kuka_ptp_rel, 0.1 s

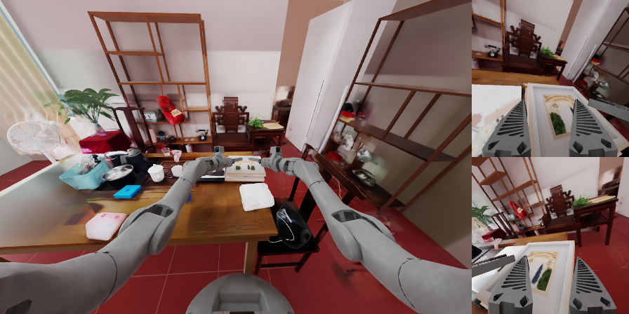R joints -19 -14 -11 -71 34 -39 7, 816 -133 105, 82 36 -45, 23 -92 -32, 118. L joints 16 6 16 -66 -32 36 -2, 820 39 103, 80 -40 -45, -27 -91 32, 119. Base. Camera 45 25 632, 84 0 -54, 0 -100 0

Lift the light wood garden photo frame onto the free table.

R: PTP_REL {A1 0.27, A2 0.09, A3 -0.10, A4 0.52, A5 -0.08, A6 0.22, A7 0.13}
L: PTP_REL {A1 -0.20, A2 -0.09, A3 0.05, A4 0.35, A5 0.05, A6 -0.16, A7 -0.03}
